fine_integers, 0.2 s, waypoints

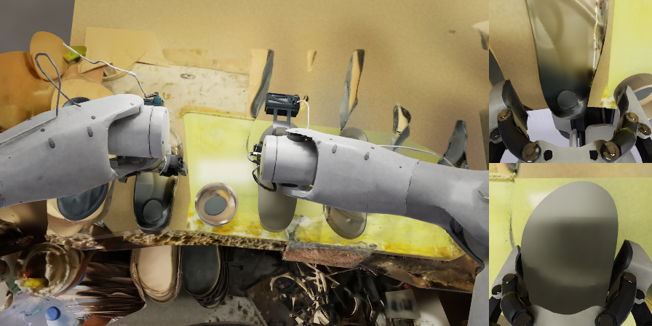R 536 -105 12, 49 -5 -87, -11 -99 0, 104. L 466 156 58, 14 0 -99, -1 -100 0, 116. Camera 144 29 868, 39 -6 -92, -2 -100 6
53574,-10498,1192,30062,-1579,7934,10366,46633,15604,5847,31337,-221,2143,11640

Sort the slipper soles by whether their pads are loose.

53826,-10626,1303,30024,-1579,8032,11898,46633,15604,5847,31337,-221,2143,11790
